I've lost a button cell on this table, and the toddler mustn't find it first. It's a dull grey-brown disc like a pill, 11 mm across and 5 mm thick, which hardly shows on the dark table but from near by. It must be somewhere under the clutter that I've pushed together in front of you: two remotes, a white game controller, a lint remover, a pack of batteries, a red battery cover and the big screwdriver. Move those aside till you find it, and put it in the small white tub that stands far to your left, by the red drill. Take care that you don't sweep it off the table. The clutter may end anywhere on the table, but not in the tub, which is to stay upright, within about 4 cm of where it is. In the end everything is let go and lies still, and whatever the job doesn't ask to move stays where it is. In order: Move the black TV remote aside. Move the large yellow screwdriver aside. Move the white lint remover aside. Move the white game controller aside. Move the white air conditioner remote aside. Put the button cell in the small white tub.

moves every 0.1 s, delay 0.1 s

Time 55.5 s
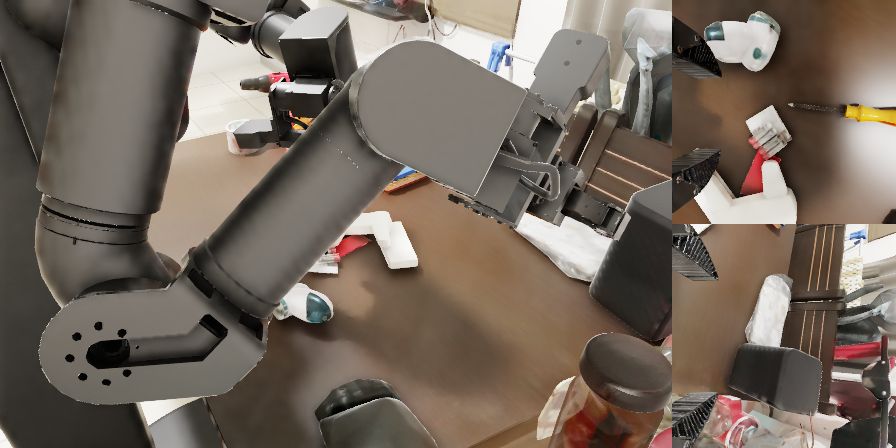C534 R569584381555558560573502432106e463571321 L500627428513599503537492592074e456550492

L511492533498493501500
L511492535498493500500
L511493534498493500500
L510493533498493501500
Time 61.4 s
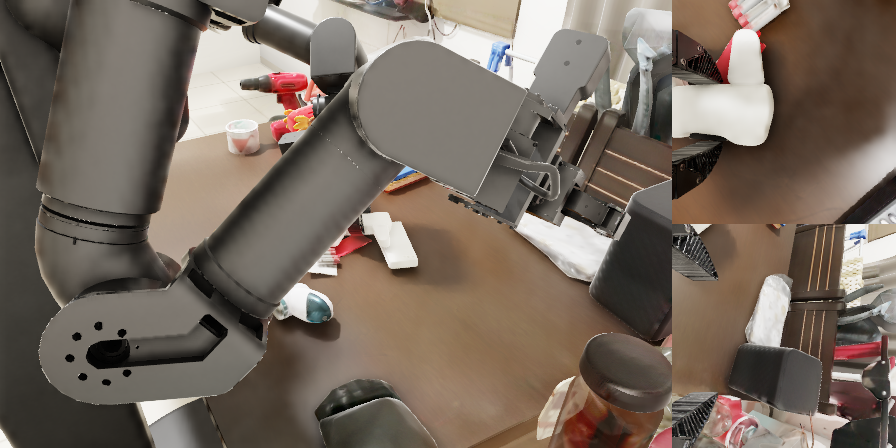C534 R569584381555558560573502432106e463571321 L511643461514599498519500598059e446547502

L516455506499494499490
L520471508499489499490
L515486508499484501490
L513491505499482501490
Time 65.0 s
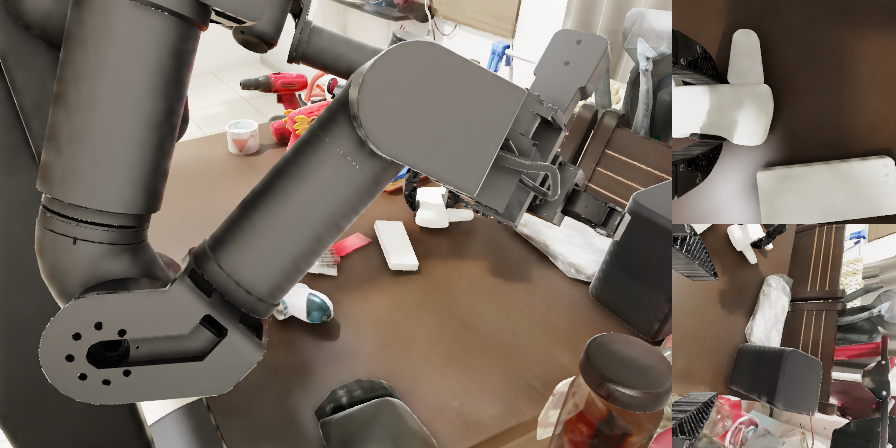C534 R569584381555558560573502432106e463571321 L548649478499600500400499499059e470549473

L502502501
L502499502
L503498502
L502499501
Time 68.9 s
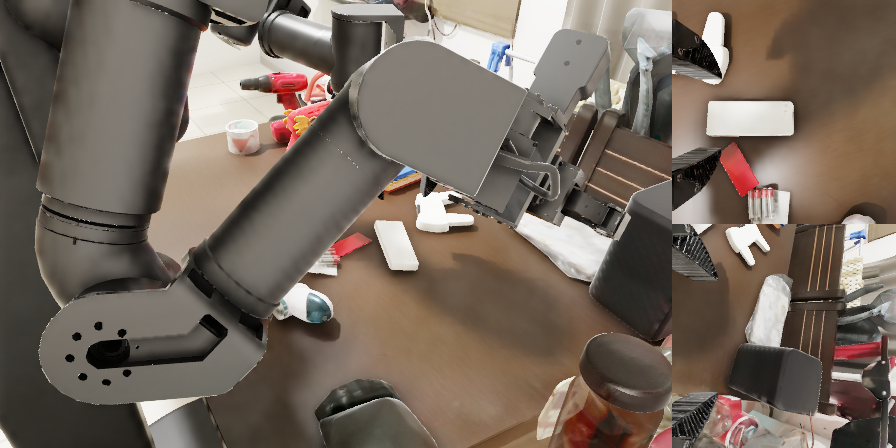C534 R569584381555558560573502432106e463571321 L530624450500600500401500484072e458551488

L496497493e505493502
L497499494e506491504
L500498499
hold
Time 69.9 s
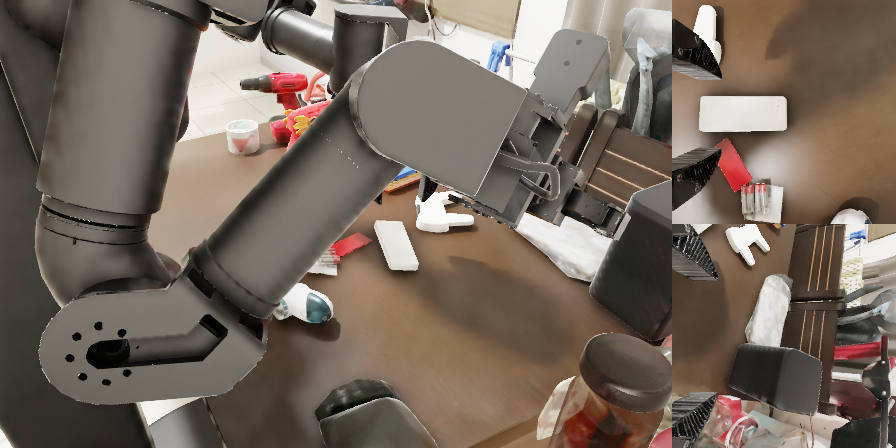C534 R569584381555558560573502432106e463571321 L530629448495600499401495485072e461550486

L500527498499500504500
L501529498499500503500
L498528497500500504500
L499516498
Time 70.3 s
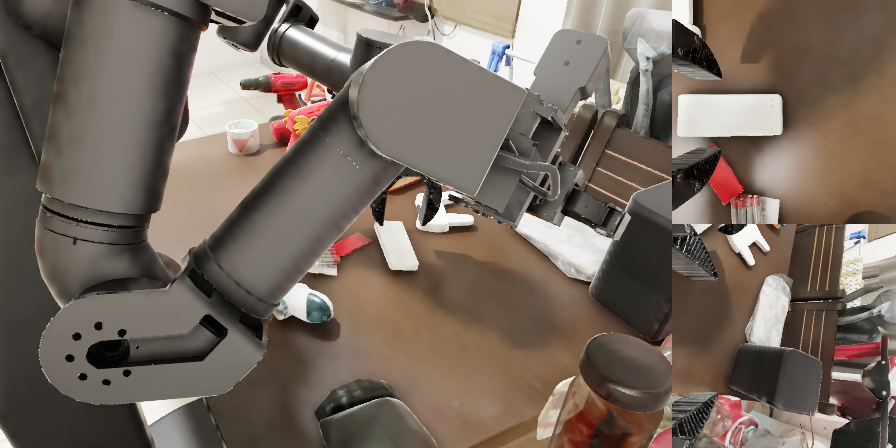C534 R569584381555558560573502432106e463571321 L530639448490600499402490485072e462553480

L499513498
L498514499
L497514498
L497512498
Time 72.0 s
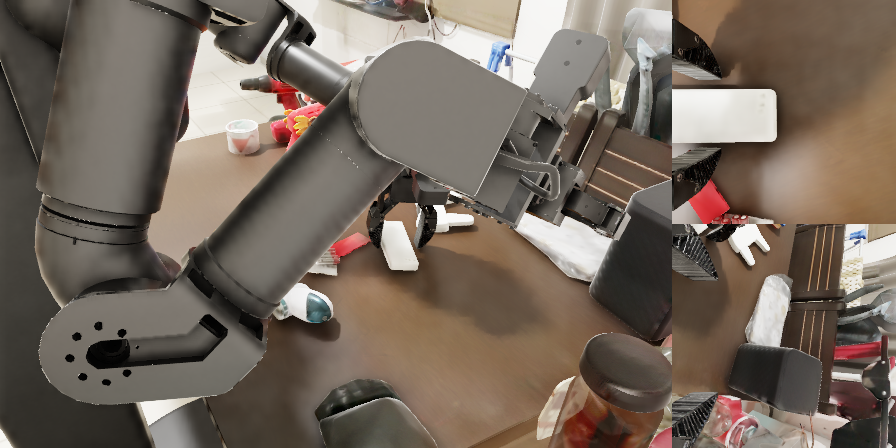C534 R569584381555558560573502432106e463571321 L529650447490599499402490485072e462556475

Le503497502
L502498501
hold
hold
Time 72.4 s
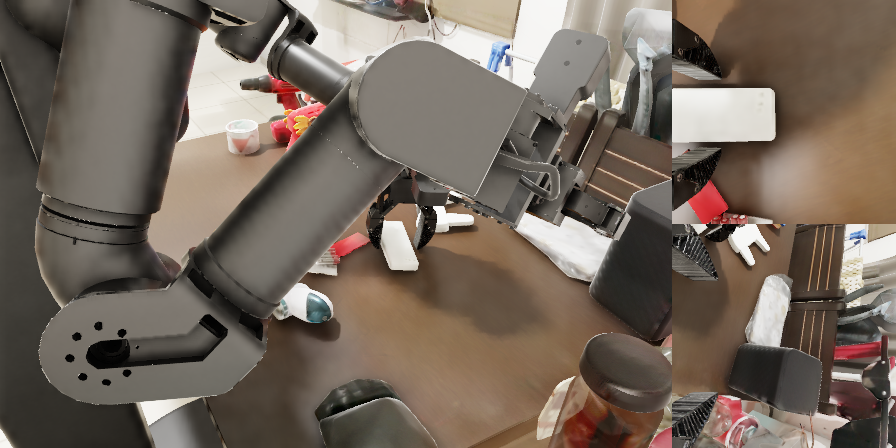C534 R569584381555558560573502432106e463571321 L529650447490599499402489485072e463555475

hold
hold
hold
hold
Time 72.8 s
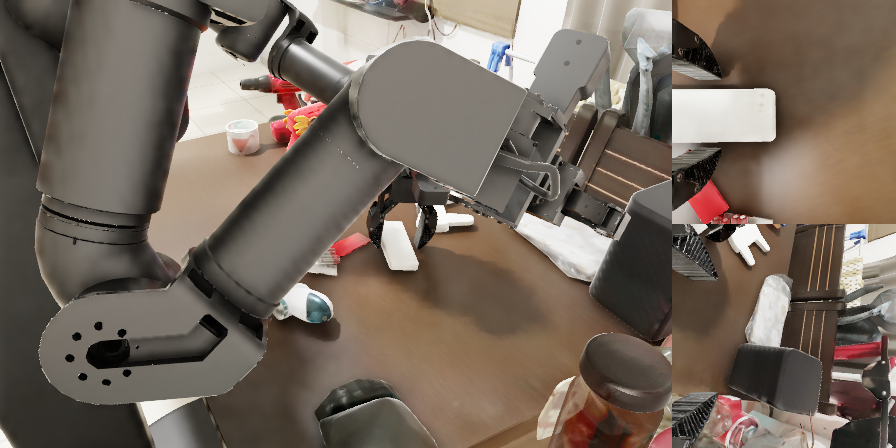C534 R569584381555558560573502432106e463571321 L529650447489599499402489485072e463555475

L500500500499500500460
L500500500499500500460
L500500501500500500460
L500500501500499500460
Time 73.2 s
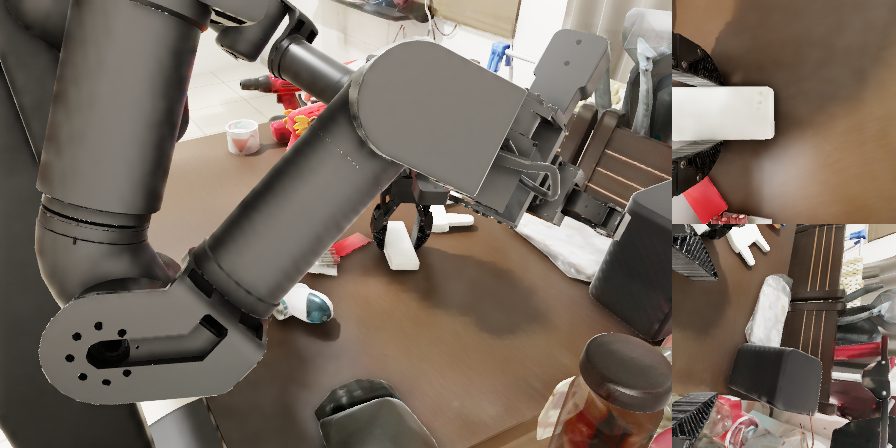C534 R569584381555558560573502432106e463571321 L529650447489599498402489485056e463555475

L500500501500499500460
L500501500500500500460
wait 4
L498477501
L496455503
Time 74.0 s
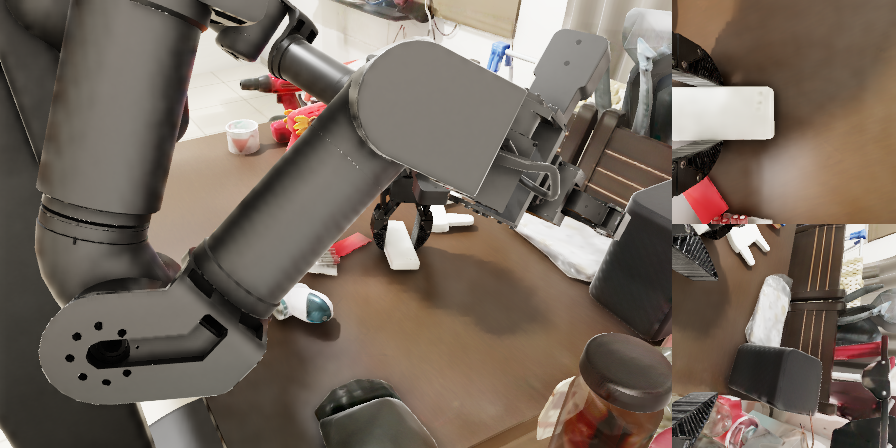C534 R569584381555558560573502432106e463571321 L527644447488599498402488485056e461553481

L490455515500506497490
L479467526500512496490
L472486531500512498490
L475495527500512497490
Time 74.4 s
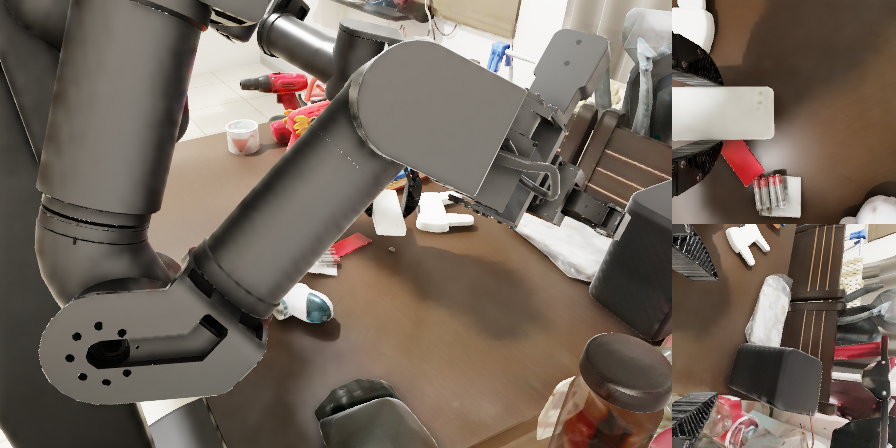C534 R569584381555558560573502432106e463571321 L520634457493600499400493499056e453549494

L475500526500511497490
L482501517500506499490
L483501516500506499490
L479501520500510498490
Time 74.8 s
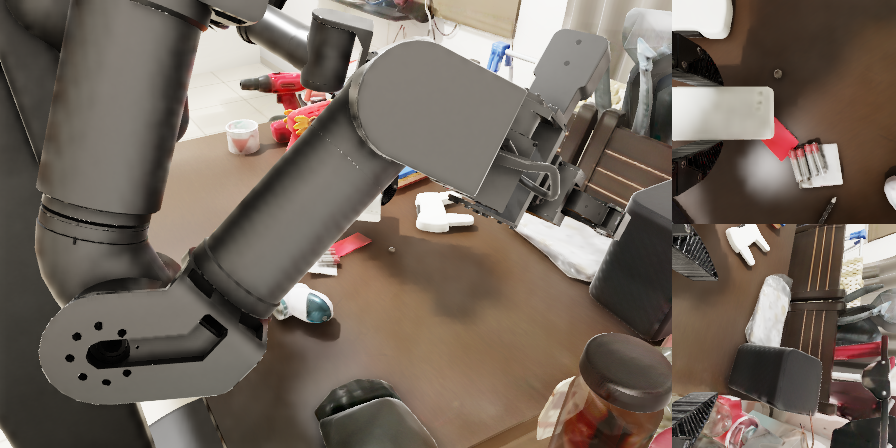C534 R569584381555558560573502432106e463571321 L512634465496600500401496511056e442546504

L473503529500510498490
L483502517500506499490
L483507515500507499490
L481512517500510498490
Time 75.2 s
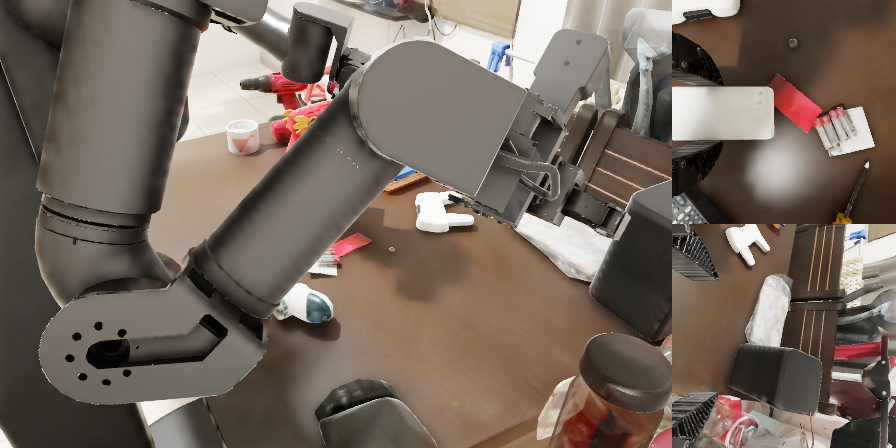C534 R569584381555558560573502432106e463571321 L504636473499600500403499523056e433543510

L477515524500509499490
L486508512500505499490
L493512506
L497516501
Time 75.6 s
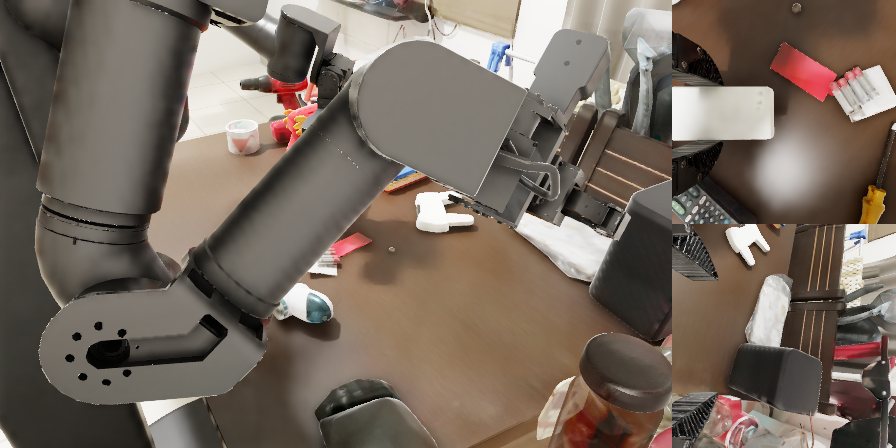C534 R569584381555558560573502432106e463571321 L500641478501600500404501528056e429542512

L496518502
L497514501
L497511500
L498510500
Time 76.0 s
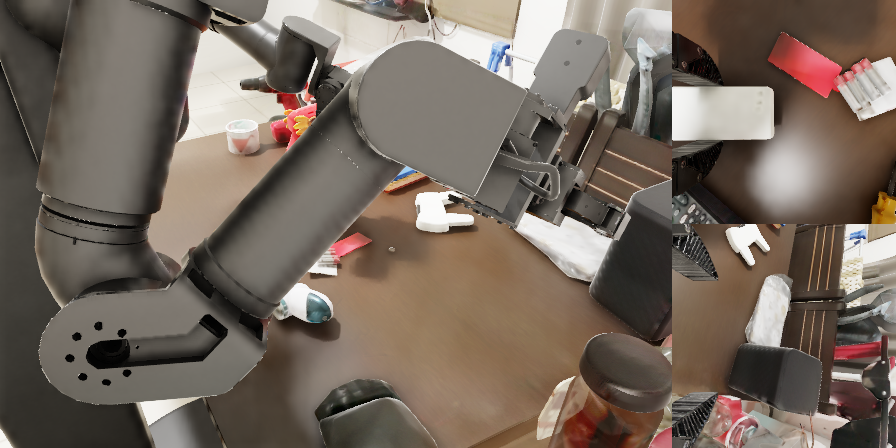C534 R569584381555558560573502432106e463571321 L499646478500600500404500528056e429544511

L498509500
L498508501
L498508501
L499507500
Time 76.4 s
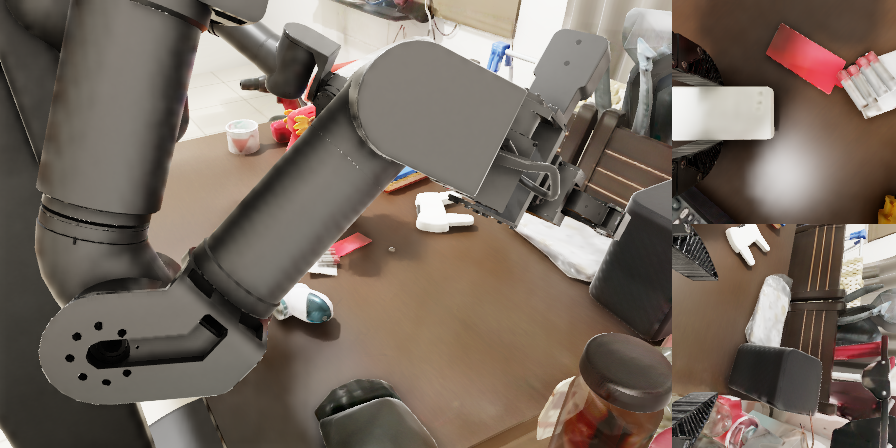C534 R569584381555558560573502432106e463571321 L499649479500600500404500528056e429545510

L499504500
L499502499e497504498
Le497504498
hold
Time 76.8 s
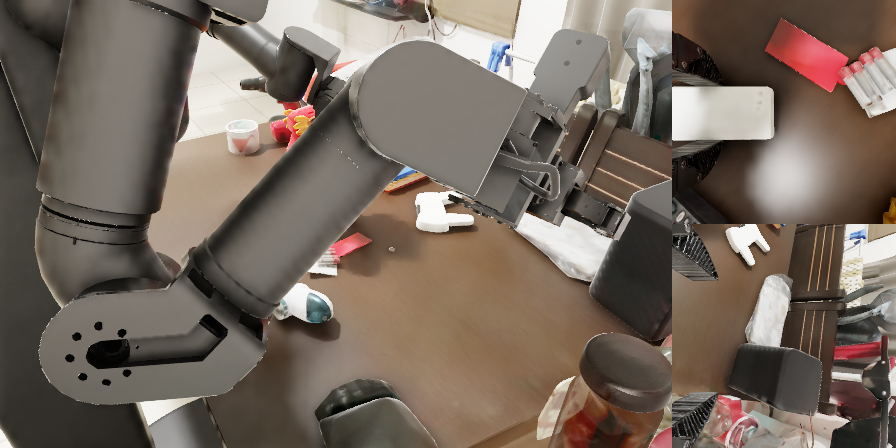C534 R569584381555558560573502432106e463571321 L498650478500600500404500528056e429545510

hold
hold
L500500500500500500514
L500500500500500500513
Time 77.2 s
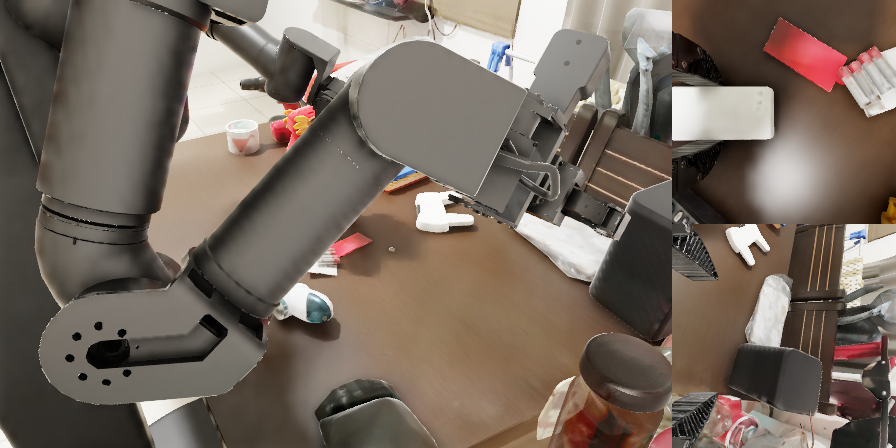C534 R569584381555558560573502432106e463571321 L498650478500600500404500528056e429546509

L500500500500500500511
L500499501500500500505
hold
hold
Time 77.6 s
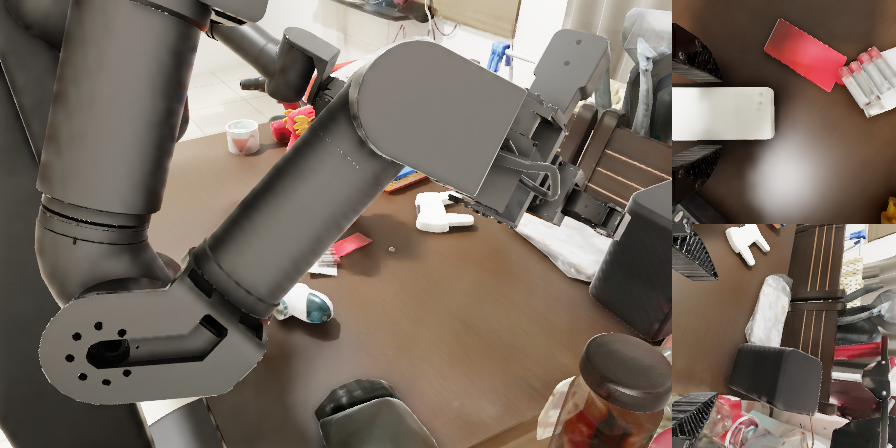C534 R569584381555558560573502432106e463571321 L498650478500600500404500529068e429545510

hold
L503478496
L507457492
L519462483499493499500
L523478477500486499500
L518489476499489499500
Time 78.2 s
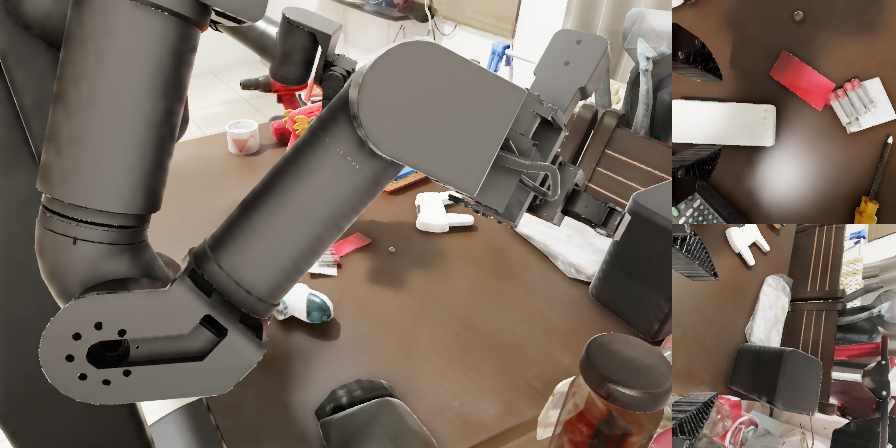C534 R569584381555558560573502432106e463571321 L504637474500600501402499518068e432545509

L517493475499490500500
L520495475500487500500
L523495471500488499500
L522496472499488500500
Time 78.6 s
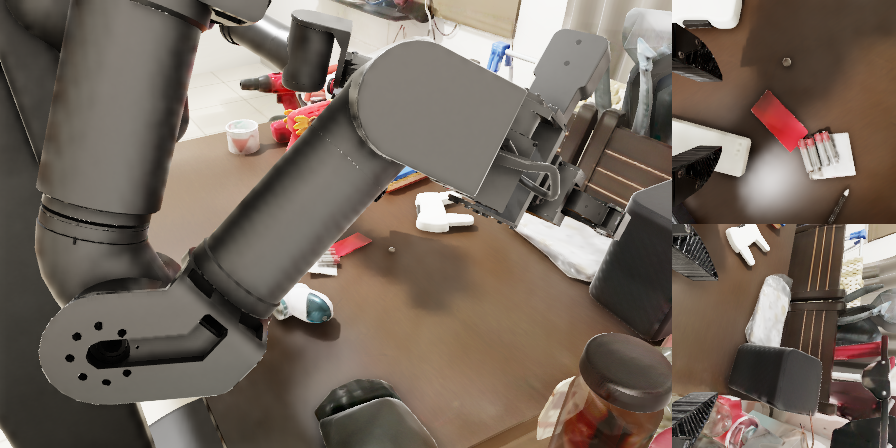C534 R569584381555558560573502432106e463571321 L512634464500600501400500502068e441550502

L523496473499487500500
L521496475500488500500e523512472
L512498484500493500500
L509499486499494500500
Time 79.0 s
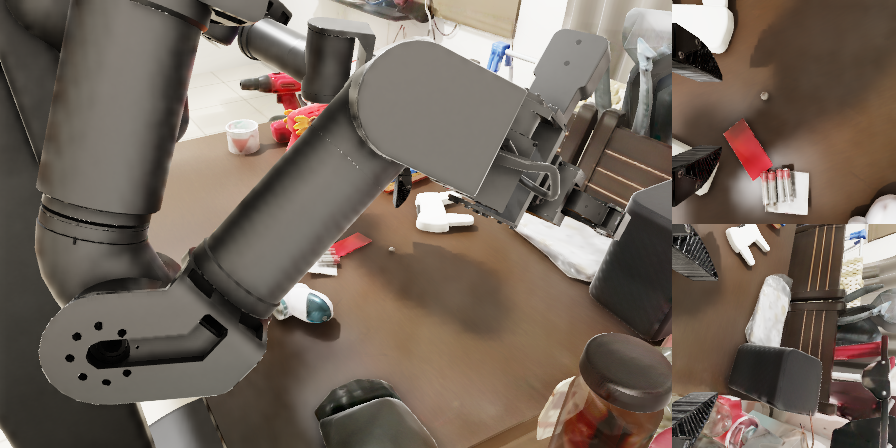C534 R569584381555558560573502432106e463571321 L520633454500600500401500487068e450554493

L510498489500493501500
L511497486500495500500
L510498490500496500500
L507499492500496500500
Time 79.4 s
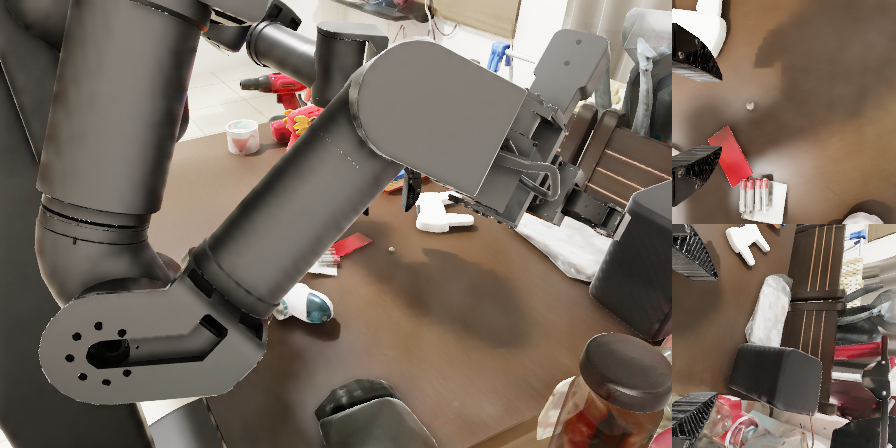C534 R569584381555558560573502432106e463571321 L523632450500600500402500479068e454555487

L506499494500496500500
L506498495500497500500
L506498495500497500500
L506498495
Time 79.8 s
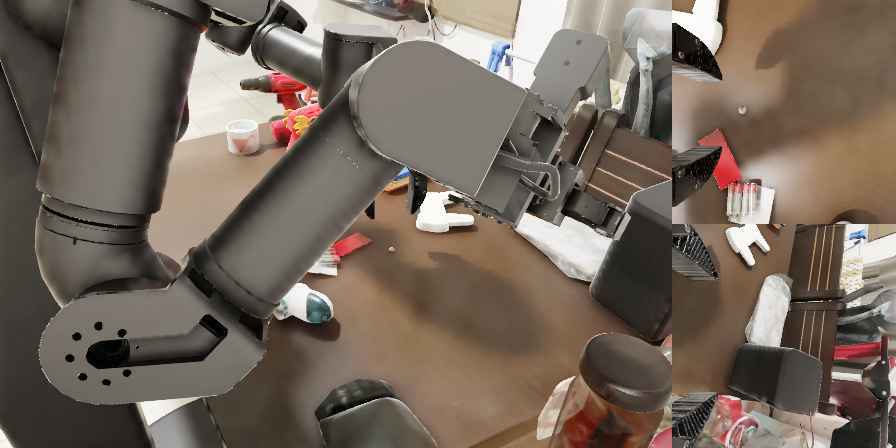C534 R569584381555558560573502432106e463571321 L526632448500600500403499474068e457555484

L505499495500498500500
L503499497
Le504496501
Le503496502
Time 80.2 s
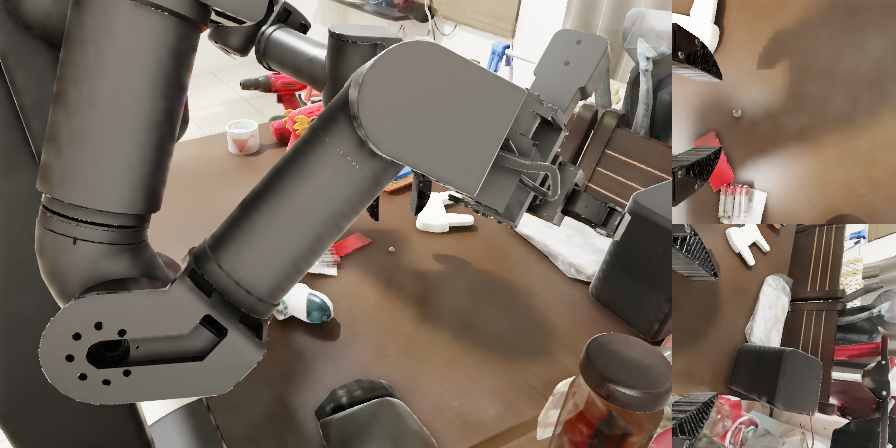C534 R569584381555558560573502432106e463571321 L527631446499600499404499472068e458555483

hold
hold
hold
L500512500501500500465
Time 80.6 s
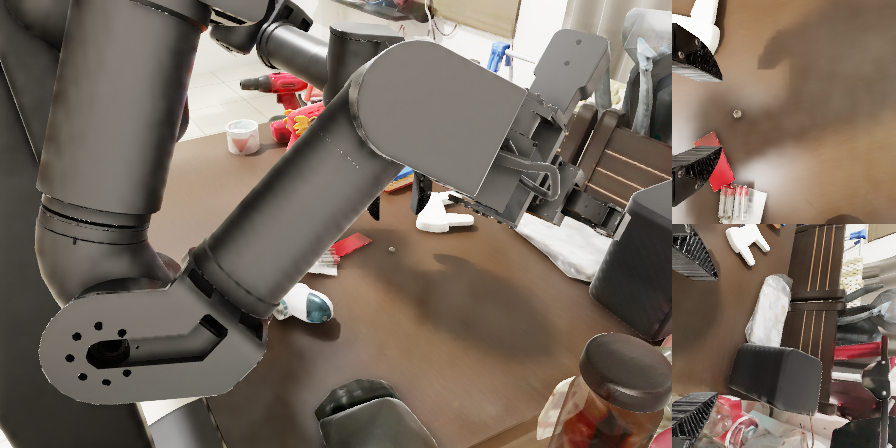C534 R569584381555558560573502432106e463571321 L527631446499600499404499472068e458555483

L500522499500500500465
L496525498500500501473
L497514499500499500490
L499510498
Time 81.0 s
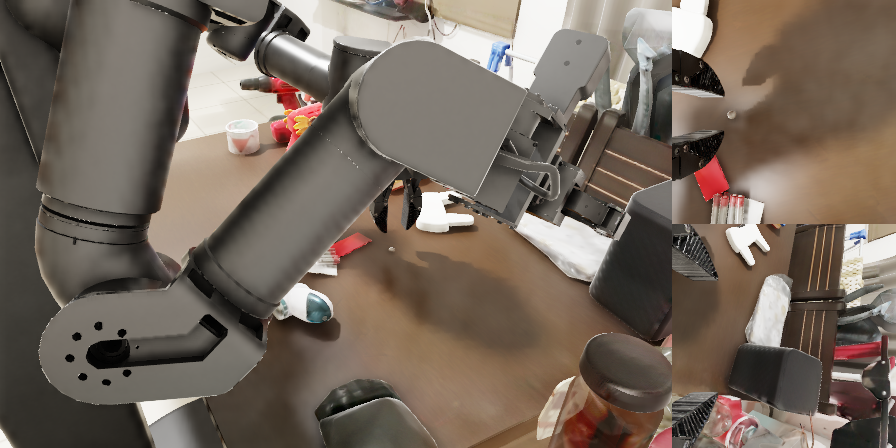C534 R569584381555558560573502432106e463571321 L527639446500600501404500472034e458557480

L500511499
L499512499
L499510499
L500509499
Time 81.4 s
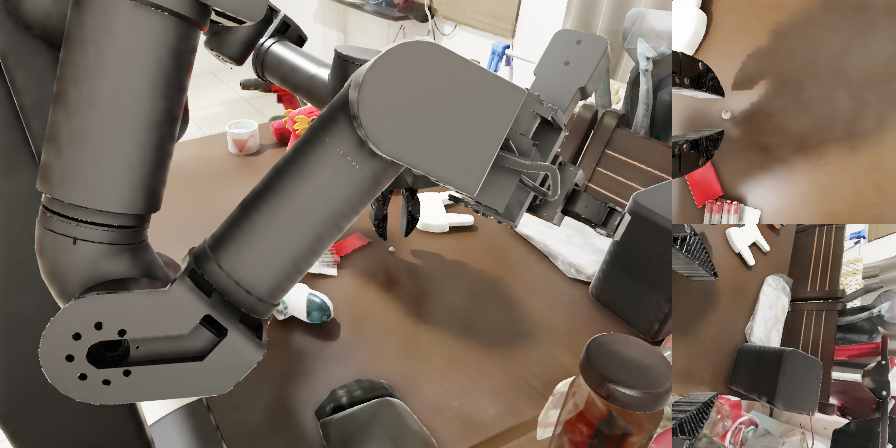C534 R569584381555558560573502432106e463571321 L527643446500600501404501472033e457558479

L500508499
L499508499
L499508498
L499505499
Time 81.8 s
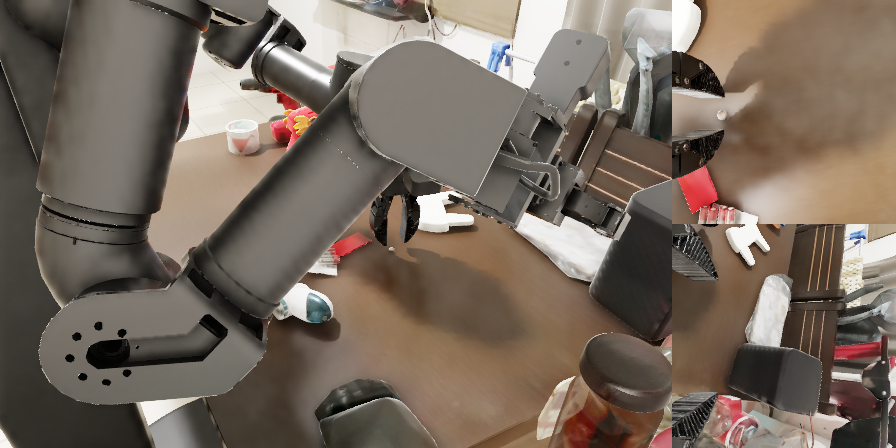C534 R569584381555558560573502432106e463571321 L527646446500600501404501472033e457559478

L500502499
hold
hold
hold
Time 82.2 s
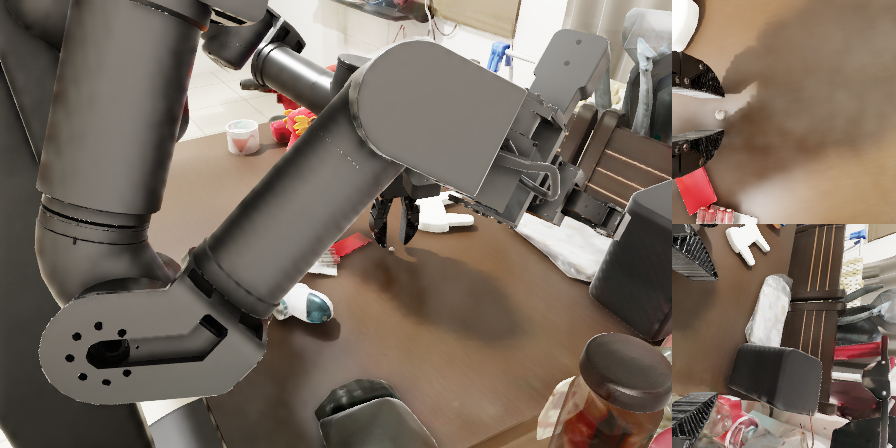C534 R569584381555558560573502432106e463571321 L527646446500600500404500472033e456559477

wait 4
L499503499
L499506500
L499506500
L500506500
L500507500
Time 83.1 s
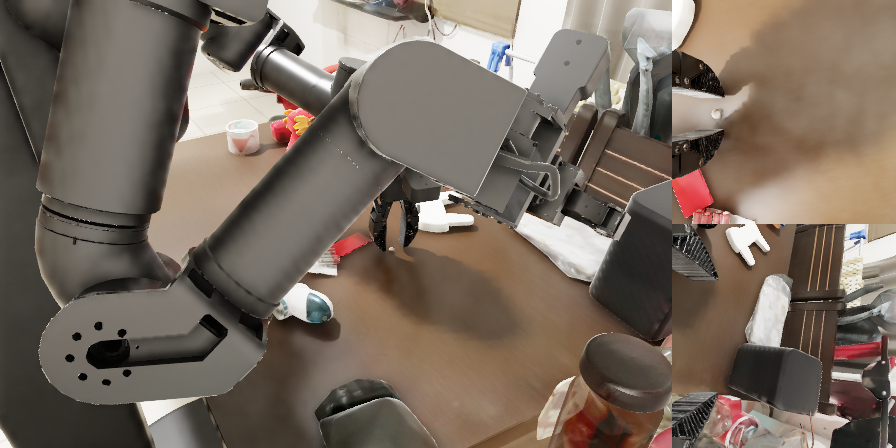C534 R569584381555558560573502432106e463571321 L527649446500600500404501472033e456560476

L499506500
L499505500
L500504500
L500505500
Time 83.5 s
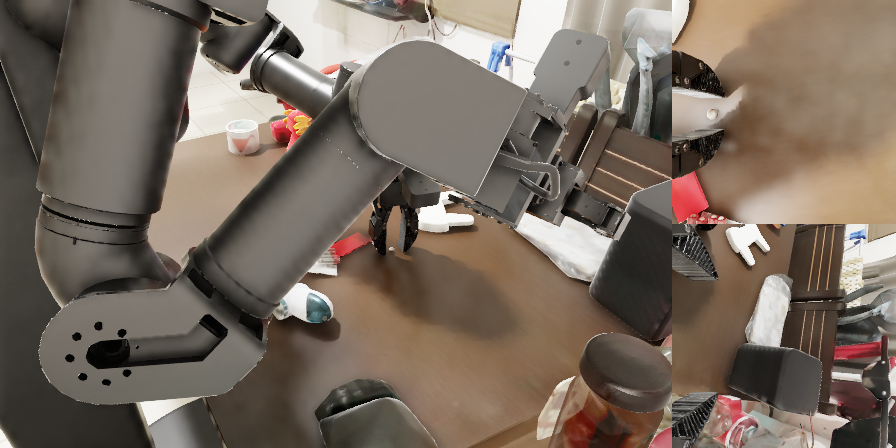C534 R569584381555558560573502432106e463571321 L527651446500600500404500472033e456560476

L500505500
L500500500
L500500500
L500499500
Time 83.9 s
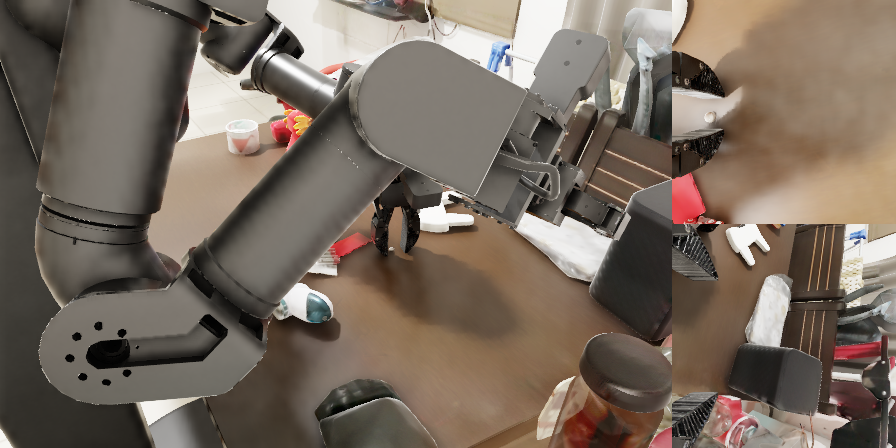C534 R569584381555558560573502432106e463571321 L528651446501600500404501472033e456560475

L499499500
hold
hold
L499499501500500500468
L499499501500500500468
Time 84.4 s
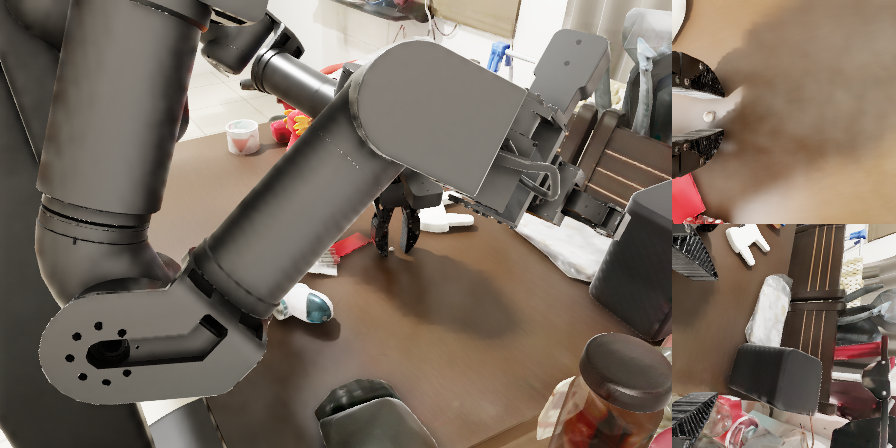C534 R569584381555558560573502432106e463571321 L527650446501600500404500472016e456560475

L500500502500500500478
L500500501500500500491
L500500501500500500492
L500500501500500500491
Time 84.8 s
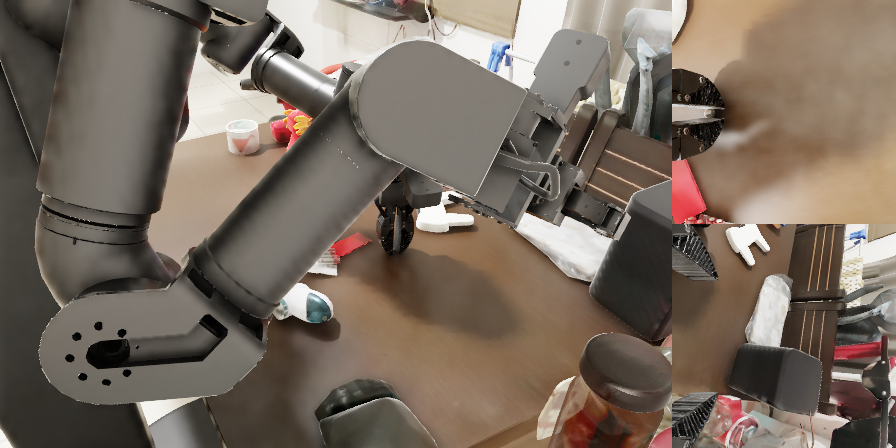C534 R569584381555558560573502432106e463571321 L527649446500600500404500472010e457559478

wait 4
L500477500
L500454499
L502443502
L498444506
L487456518499495497491
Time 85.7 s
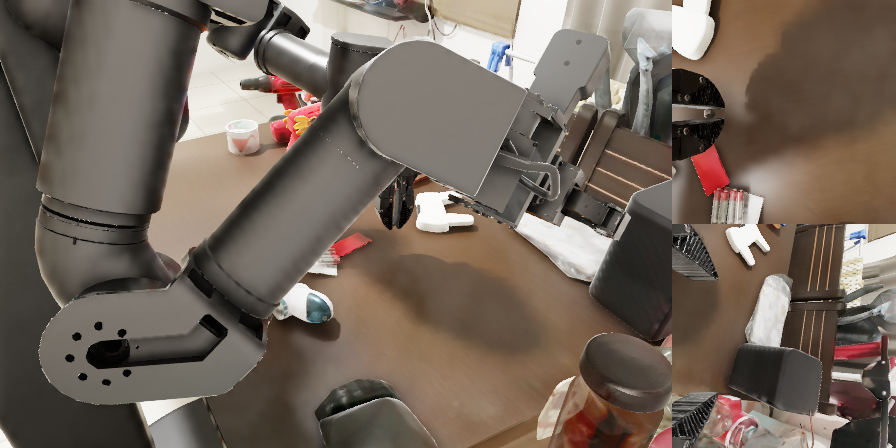C534 R569584381555558560573502432106e463571321 L525631447499600499404499471010e456555485

L478467527498489495491
L473484530498488496491
L475494525497490496491
L475499524497490497491
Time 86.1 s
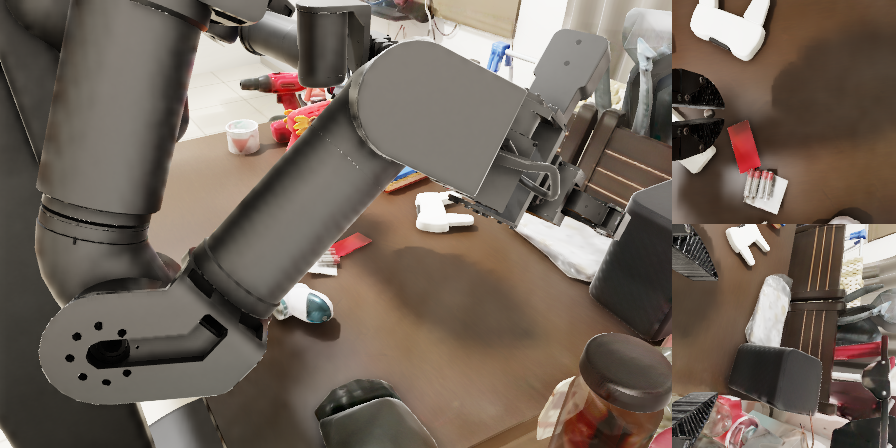C534 R569584381555558560573502432106e463571321 L516622459506600497410504457010e447553495

L485499515498494498492
L485499515499494498491
L480499521498492497491
L475501527498490497491
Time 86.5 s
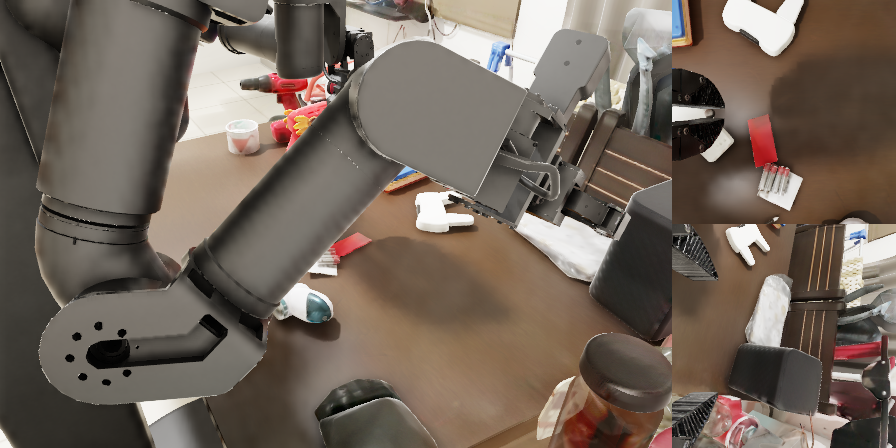C534 R569584381555558560573502432106e463571321 L507622468510599496416506446010e434554501

L484501515498494498491
L484500514498494498491
L480499521498492497491
L474501527498490497491e454506499
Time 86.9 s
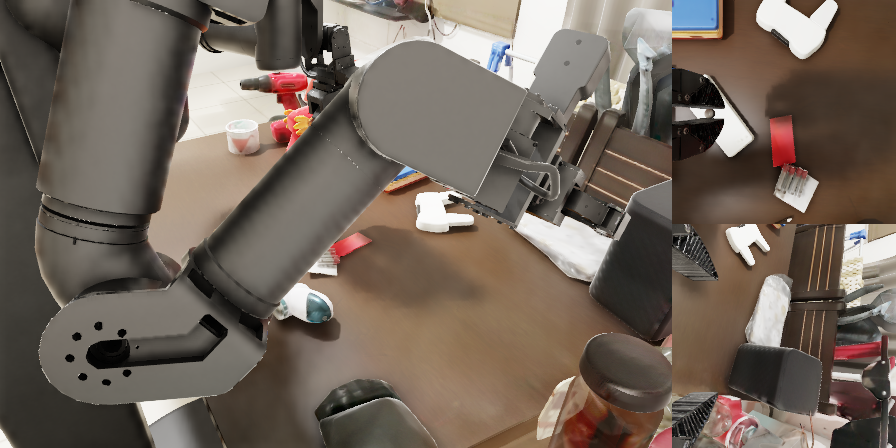C534 R569584381555558560573502432106e463571321 L500621475513599495421507439010e423555503

L484501515498494498491e469508495
L482502515498493499491
L479499522498491498491
L474500528498490497491
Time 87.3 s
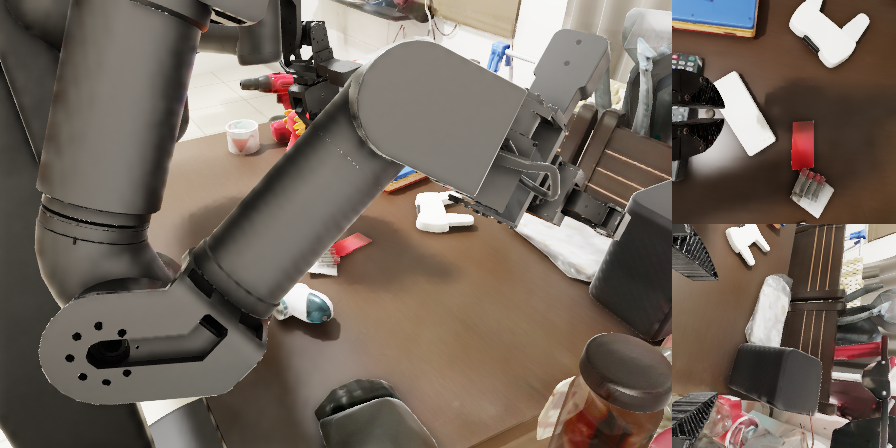C534 R569584381555558560573502432106e463571321 L491621484518598494430508429010e407555502

L484500517498494498491
L483500517498494499491
L480500522498492497491e466500489
L474500529499489497491e459499486
